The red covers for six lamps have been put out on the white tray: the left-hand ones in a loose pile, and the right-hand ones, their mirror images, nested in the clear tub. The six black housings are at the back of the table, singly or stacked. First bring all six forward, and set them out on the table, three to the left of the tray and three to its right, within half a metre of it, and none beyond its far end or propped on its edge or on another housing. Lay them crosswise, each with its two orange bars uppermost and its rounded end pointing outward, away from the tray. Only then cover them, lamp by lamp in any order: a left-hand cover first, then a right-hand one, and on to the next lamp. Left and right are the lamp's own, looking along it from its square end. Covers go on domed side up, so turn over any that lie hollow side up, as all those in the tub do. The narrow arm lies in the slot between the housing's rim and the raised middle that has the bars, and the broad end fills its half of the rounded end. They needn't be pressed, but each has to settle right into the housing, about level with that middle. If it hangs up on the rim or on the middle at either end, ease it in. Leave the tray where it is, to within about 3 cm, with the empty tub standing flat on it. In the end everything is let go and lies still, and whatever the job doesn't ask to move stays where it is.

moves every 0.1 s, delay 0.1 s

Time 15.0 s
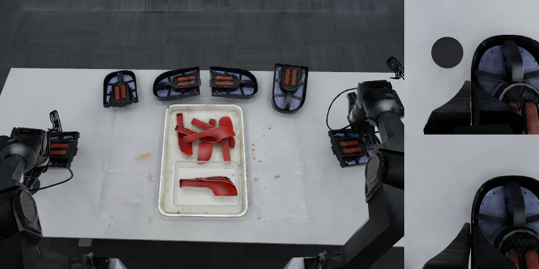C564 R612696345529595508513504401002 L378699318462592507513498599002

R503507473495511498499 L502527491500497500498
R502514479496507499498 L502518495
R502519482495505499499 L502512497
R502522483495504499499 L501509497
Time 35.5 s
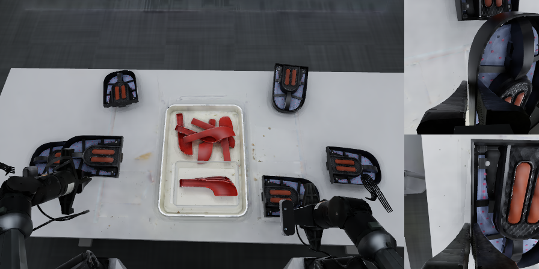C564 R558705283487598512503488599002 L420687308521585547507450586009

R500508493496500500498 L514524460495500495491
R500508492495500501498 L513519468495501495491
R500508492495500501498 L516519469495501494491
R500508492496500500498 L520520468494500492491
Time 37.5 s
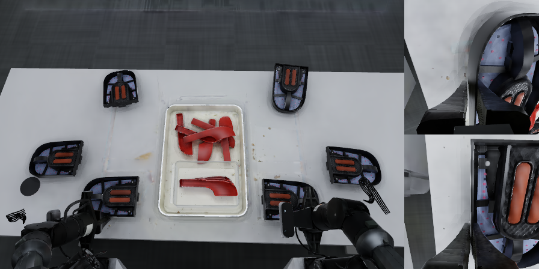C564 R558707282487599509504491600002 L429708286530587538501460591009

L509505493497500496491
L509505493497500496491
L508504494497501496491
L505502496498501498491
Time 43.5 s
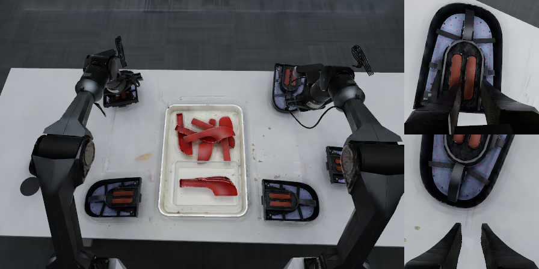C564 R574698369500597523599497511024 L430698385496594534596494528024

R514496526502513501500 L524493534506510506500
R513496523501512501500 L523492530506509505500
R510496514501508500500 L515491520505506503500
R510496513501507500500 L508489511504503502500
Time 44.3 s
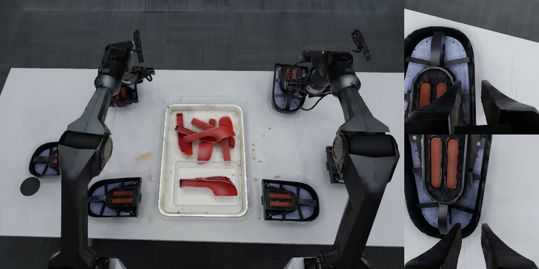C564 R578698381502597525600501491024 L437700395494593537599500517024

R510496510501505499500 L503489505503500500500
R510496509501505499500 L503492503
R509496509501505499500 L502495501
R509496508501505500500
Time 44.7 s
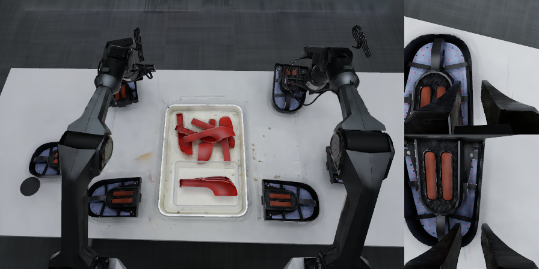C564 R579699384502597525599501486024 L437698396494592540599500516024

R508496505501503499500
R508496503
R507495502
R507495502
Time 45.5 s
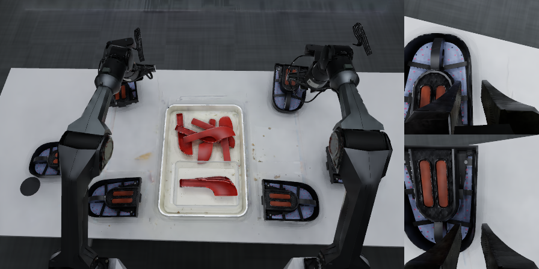C564 R581698386504597525599501483024 L437698396494592540599500516024

R502497501
hold
hold
hold
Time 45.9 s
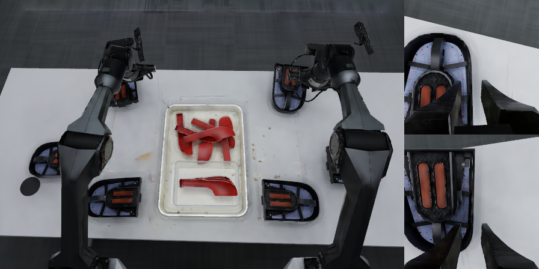C564 R581698386504596526598501483024 L437698396494592540599500516024

hold
R500508502501501499500 L500507504
R500514504 L499513507501500501500
R500517506501501498500 L499516509
R499516504 L499515508
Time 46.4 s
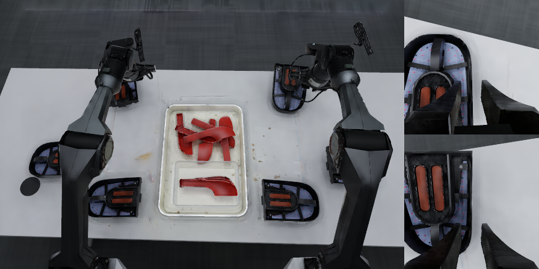C564 R582699387505596527598500481024 L437699397493591540599500517024

R498515503 L500514507
R497513503 L499512507
R496513503501499499500 L499512508
R496513504 L499512508
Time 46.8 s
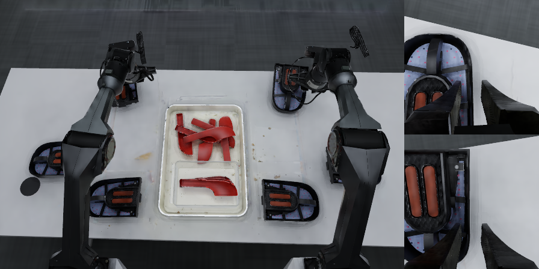C564 R583702388507596527598499481024 L437702398493591540599501516024

R496513504 L499512508
R496514503500499499500 L499512507501500501500
R496512502 L499511506
R496508502 L499508505
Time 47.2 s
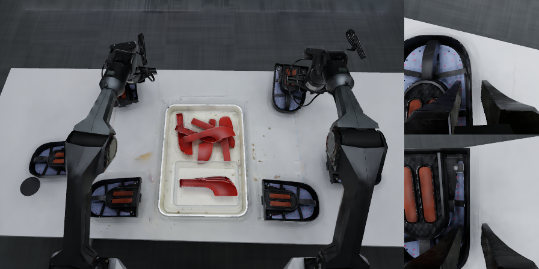C564 R583705389508596527598498481024 L437705399492591540599501517024

R496506501 L499506504
R496505501 L500504503
R496504501 L500504503
R496505501 L500504503
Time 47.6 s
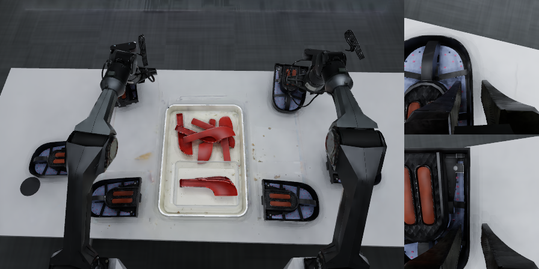C564 R583706389508596527598497481024 L437706400492591540599501517024

R496504500 L500504503
R497503499 L500504502
R499502499 L500503501
hold
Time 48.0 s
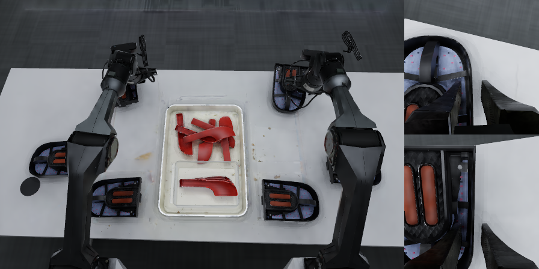C564 R582707389508596528598497482024 L437706400492591541599501517024

hold
hold
R500500500500500499476 L500501500500500500475
R500500500500500499476 L499501500500500500475
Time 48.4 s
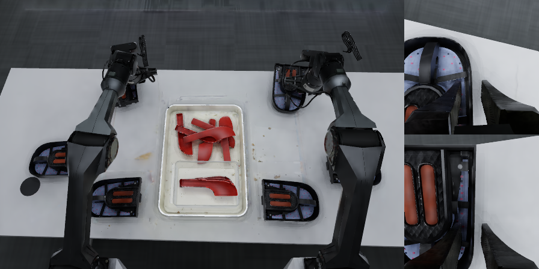C564 R582707389508596528598497482017 L437707401492591541599501517017

R500500500500500500490 L500501500500500500489
L500501499
hold
hold
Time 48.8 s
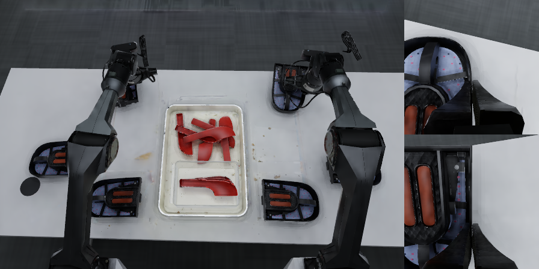C564 R582707389508596528598497480002 L437706401492591541599501517002

hold
hold
R499492500 L500493500
R500483500 L500484500
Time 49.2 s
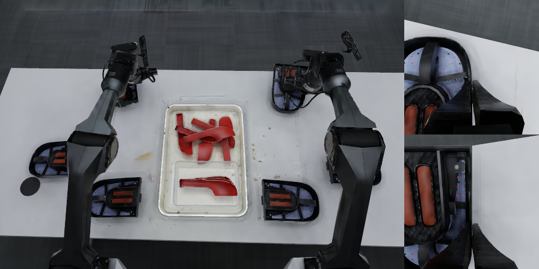C564 R582707389508596528598497481002 L437706401492591541599501516002

R500474499 L500475500501500500498
R500466501501502500499 L500466499
R501469504503503500499 L501469500
R501475505504503500499 L501473501503501499498
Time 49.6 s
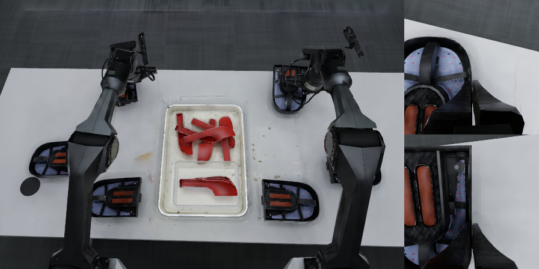C564 R582704387508597524599496483002 L437704400491591540598502517002

R500479506505502500498 L501479501503501499498
R500480506505502500499 L501481501503501500498
R500480506505503500499 L501481502503501500498
R501481506505503500499 L501481503504501500498
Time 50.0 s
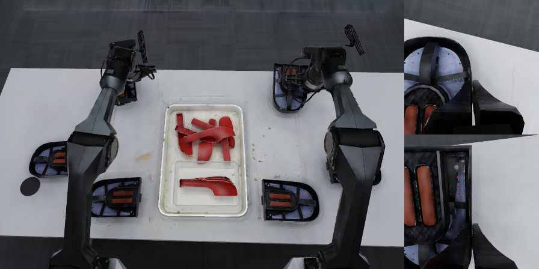C564 R582703387508597524599496483002 L437703400492591540598502518002

R501483505505502501499 L501483503503501500498
R500487504504502501499 L501488503
R500493503 L500494502
R500499502 L500500499
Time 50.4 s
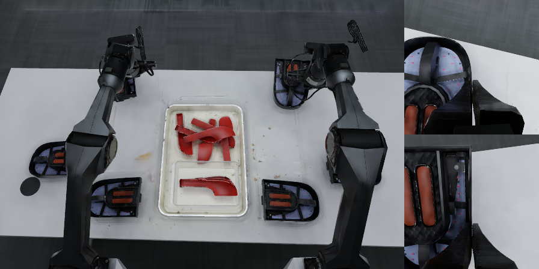C564 R582698388509596527598496482002 L437698401492590543599501517002

L499504498
L500504498
L500504498
L500503499
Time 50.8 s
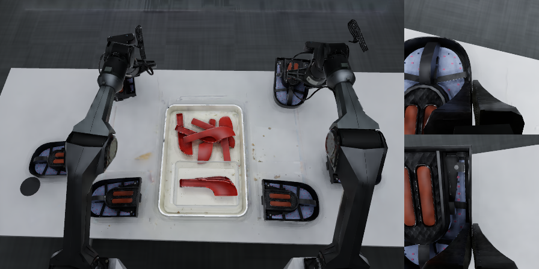C564 R582698389509596528598496481002 L437697401492590543599501517002

L500503500
L500503500
L500502500
hold
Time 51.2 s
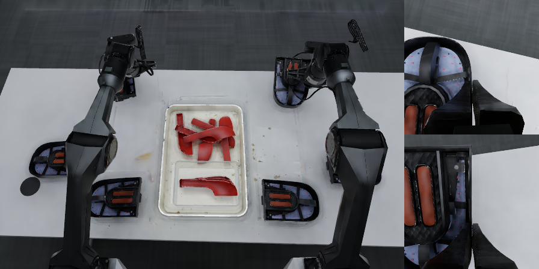C564 R582698389509596528598496481002 L437698401492590542599501517002

hold
hold
hold
hold
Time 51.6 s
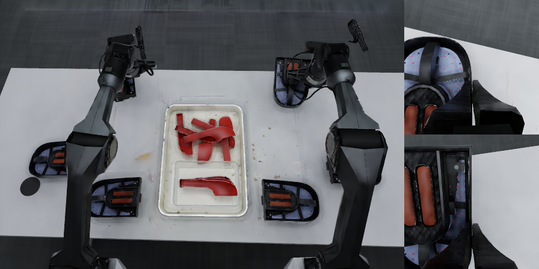C564 R582698389509596528598496481002 L437698401492590542599501517002

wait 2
R498501494498494499499 L500501491499494498498
R495501489496488498498 L499501483498488497498
R492501483494481498499 L498499475498481495498
R490499481494477498499 L498494474499478495498
R489498479495475498498 L499492473500476496498
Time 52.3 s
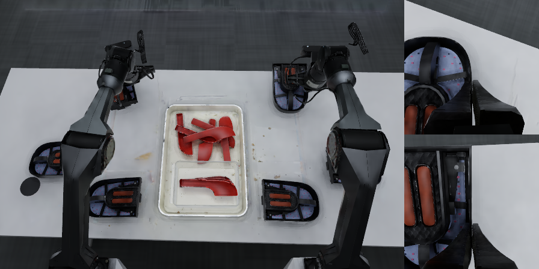C564 R580699385506597525600495493002 L436700394489593536595499530002

R489498478495474498498 L499492472500475496498
R489498478495474499499 L497494471501475497498
R489498479495474499498 L496495470501475498498
R489499478496474500498 L495496469501475498498
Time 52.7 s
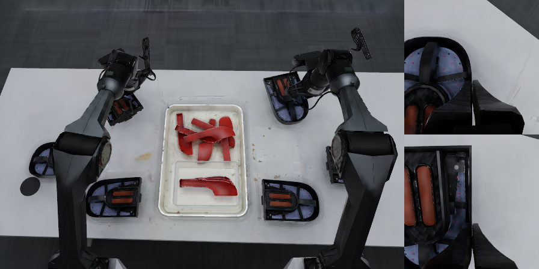C564 R577699378501598520598495521002 L436699383484594530583497555002

R489500477495474500499 L495496469501475499498
R488501476496474500499 L495496469501475499498
R488500476496474501498 L494497468501474500498
R487500475496474501498 L492498466501474501498
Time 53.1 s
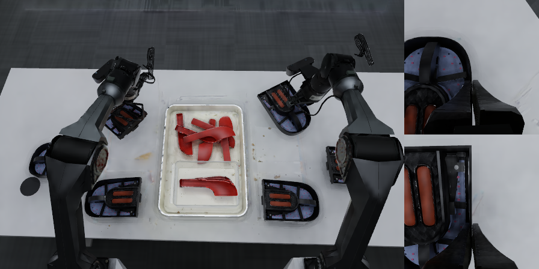C564 R573699371495599516588496548002 L435698374478594525565496576002

R487500476496474502498 L491498465501474502498
R487501475496474502499 L490499464501474503498
R487502473496473502499 L490498463502474503498
R487502472497473503499 L489499463502474504498
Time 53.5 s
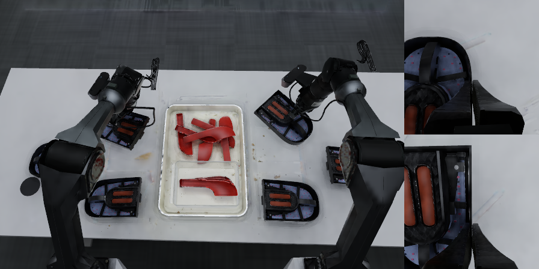C564 R570699365490599512572498570002 L434698364471594519541494591002

R487502472497473504499 L488499463502474504498
R487501474497475504498 L489513469499479505498
R487501475498477504499 L491527475495484505498
R489502478497481503499 L493530481494490505498
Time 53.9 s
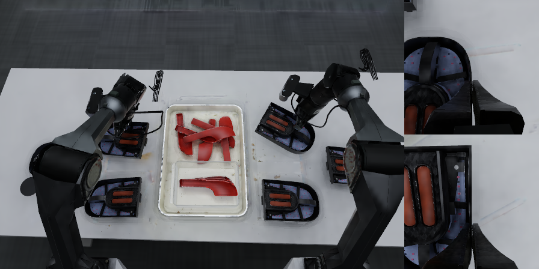C564 R566699358484598509550500587002 L432699355464592513517493598002

R488502477497480504499 L494523486494494504498
R487502475497477504498 L495513489496497503498
R485502471498475505499 L496506492497498502498
R484503468498474506498 L497504493497499502498
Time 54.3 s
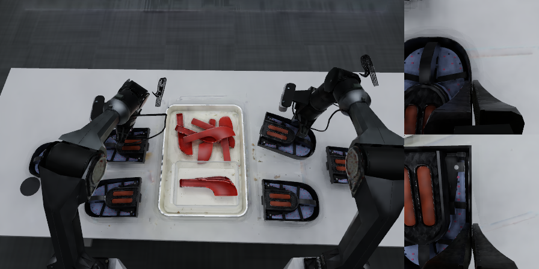C564 R563699353480598506530500595002 L431705352462592508511496599002

R487509474498480505498 L496504493497499502498
R491514482497486504498 L496504493498499502498
R494516487497492503499 L497504493498499502498
R495516490497494503498 L497503495
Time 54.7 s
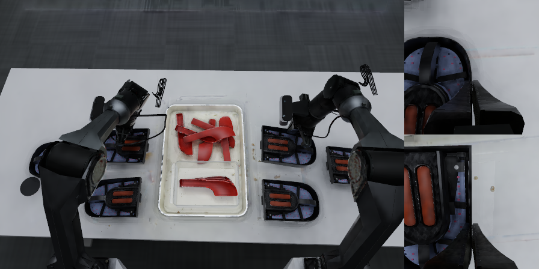C564 R560700347475597502511500599002 L431705351461592507511497599002

R496517490497495502498 L499501497
R496516490496496502498 L499501498
R496516490496497502499
R495516490495496502499
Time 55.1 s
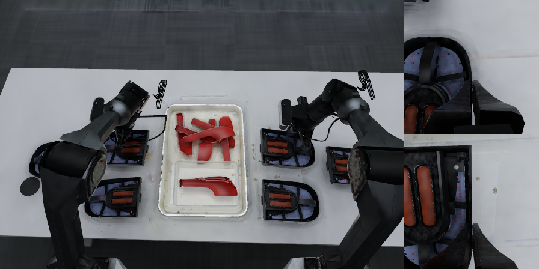C564 R560703347475597503507499600002 L430706350460592506510498599002

R495516489495496502498
R496513489495497502498
R496510490495498502498
R496508490495498502499
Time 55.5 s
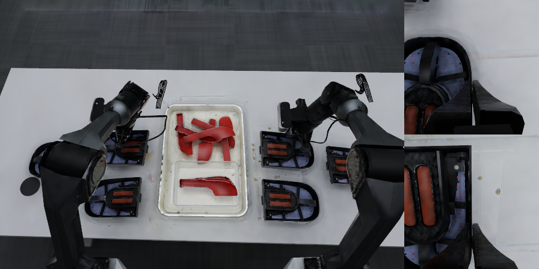C564 R560706346474597503506499600002 L430706350460592506510498599002

R496508490496498502499
R496508491496498502499
R496507491495498502498
R497505492496498501499
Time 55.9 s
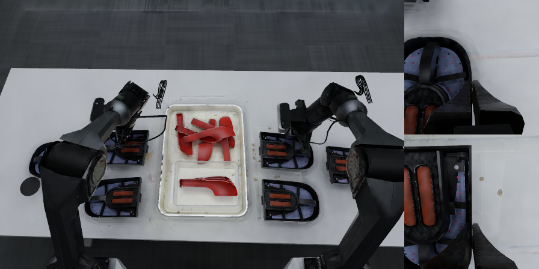C564 R560706346474596502505499600002 L430706350460592506510498599002

R497503493497499501498
R498502495
R498502496
R498501497
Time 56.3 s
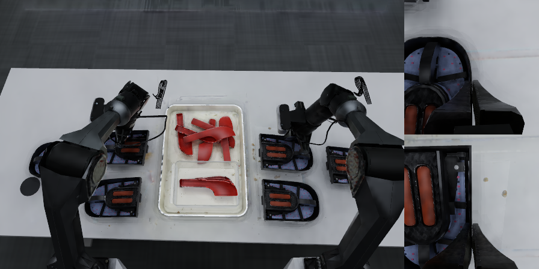C564 R559707345473596500505501600002 L430706350460592506510498599002

R499501498
R499501498
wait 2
R499500499499499500524 L500500500500500500523
R500500499499499500523 L500500500500500500523
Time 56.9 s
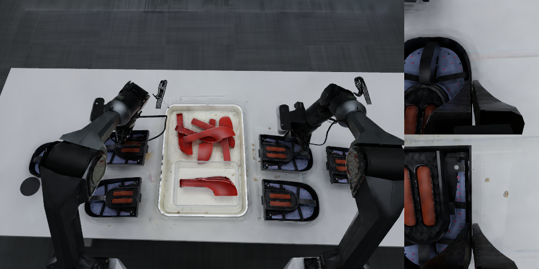C564 R559707344473596499505502600006 L430706350460592506510498599005

R500500500500500500515 L500500500500500500515
R501501503
R501501504
R501501503
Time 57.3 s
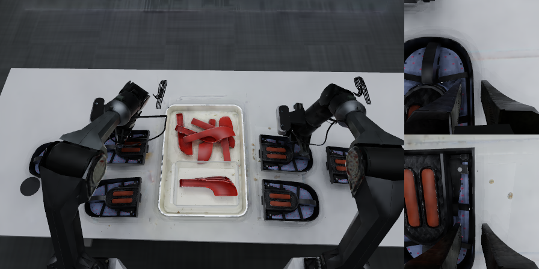C564 R559707343472596497504504600024 L430706350460592505510499599024

R501501503
R501500503
hold
R506483499500502499500 L508485501502502499500
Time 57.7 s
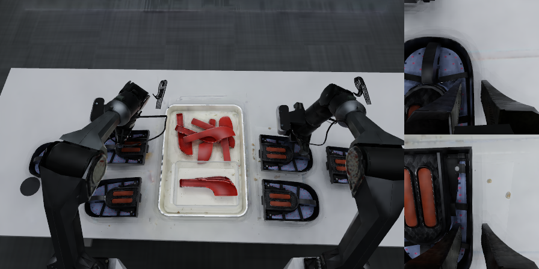C564 R559707344472596498504503600024 L430706350460592505510499599024

R511466497500504499500 L517469501505504498500
R513464493500512498500 L522469502503512498500
R514468490500519496500 L523476504500519497500
R513478487500524495500 L521486504497523497500
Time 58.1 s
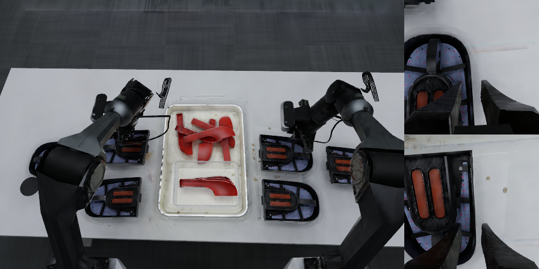C564 R561700343473596500511503599024 L435699350461592510518496598024

R512485484499526495500 L521491504495524498500
R512487485501527496500 L522493505496525497500
R512487487502527496500 L523493506497526497500
R512487488502527497500 L523493506497526497500
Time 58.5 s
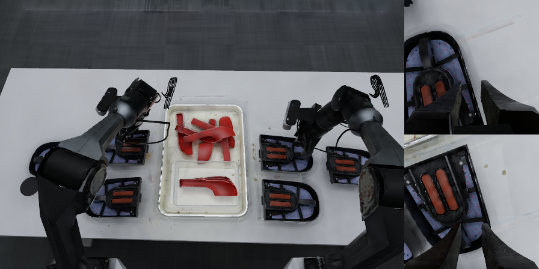C564 R563696337478597505537504593024 L440697350465593513542503590024

R513487488502527497500 L523493505497526497500
R512486487503527497500 L524493505498526497500
R512486487503527498500 L524493506498526497500
R512486488504527498500 L524493505499526498500
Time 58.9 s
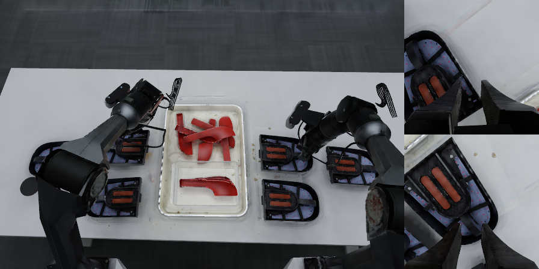C564 R566693333483598512562501578024 L446696350470594516566508575024

R512487488504526499500 L524493505499526498500
R512487488505527499500 L524493505499526498500
R512487487505527500500 L524494503498526498500
R512487488505527500500 L524494503499526498500
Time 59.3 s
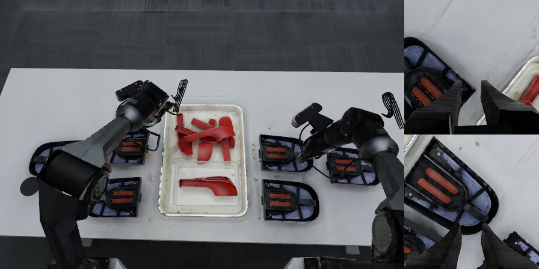C564 R568689329488598519582499557024 L451696350475595519584511553024

R512487488506526500500 L525493503499526498500
R512487488506526501500 L525493503500526498500
R512487488506526502500 L525494503500527498500
R512487488507526502500 L525493503501527498500
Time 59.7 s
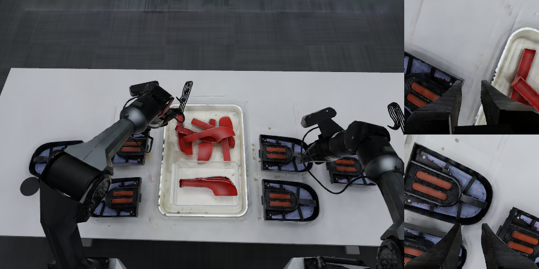C564 R571686324493596526595498532024 L457695350481596521596513526024

R512487488507527502500 L524494502500526498500
R511487489508526503500 L524495501500526499500
R511487489508526503500 L524495500500526499500
R509490493506518502500 L525495501501526499500
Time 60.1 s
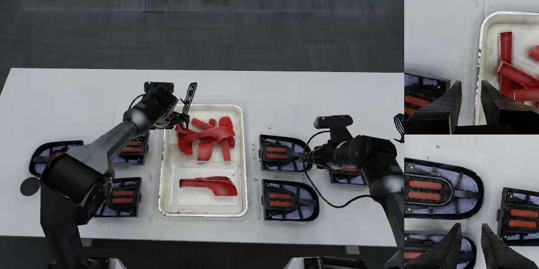C564 R574683320498595532600500504024 L463695350486596523599514497024

R507493497504510500500 L525495501502526499500
R505495501503504499500 L525495500502526499500
R505495502503502499500 L525494499502527499500
R504496501 L524495498502527499500
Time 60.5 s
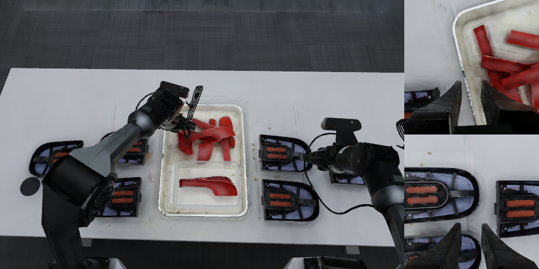C564 R575682319500594535600502493024 L469695349492597525594516469024

R504496501 L524495498502526499500
R503497501 L524496498502526499500
R502498501 L525496498503526500500
R502499500 L525496497503526500500
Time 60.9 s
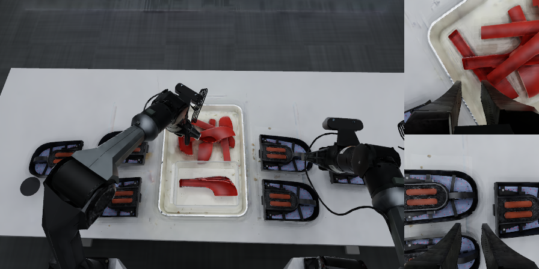C564 R575681319501593537600502492024 L475695348497597525580517443024

R501499500 L524497497503526500500
L524497497503526499500
L524497496503526499500
L523497496503524499500
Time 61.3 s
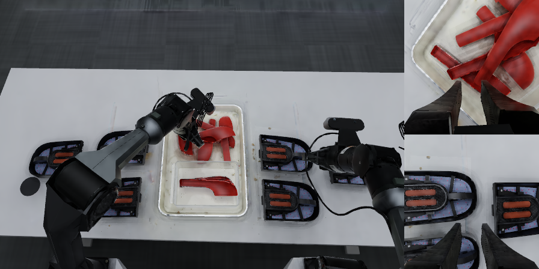C564 R576681319502593537600502492024 L481695347502597526560520423024

L520497497503521499500
L518497498503517499500
L513497500503511498500
L512498499503510498500
